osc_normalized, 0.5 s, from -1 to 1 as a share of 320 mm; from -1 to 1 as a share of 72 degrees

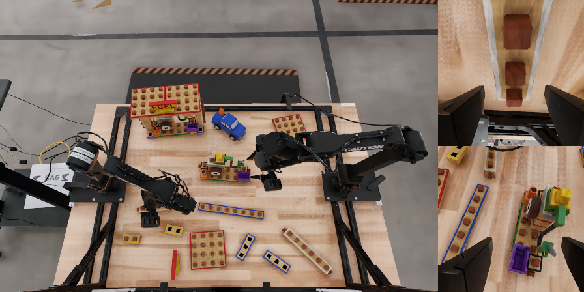R 5 -92 221, 3 67 -75, 98 13 16, 56. L -88 302 45, -6 49 -87, -99 -12 0, 48. Camera -296 6 1050, 42 1 -91, 0 -100 -1

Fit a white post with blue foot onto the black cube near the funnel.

[0.000, 0.000, 0.000, 0.000, 0.000, 0.000, -0.40, -0.002, 0.031, -0.052, 0.001, 0.002, -0.005, 0.57]
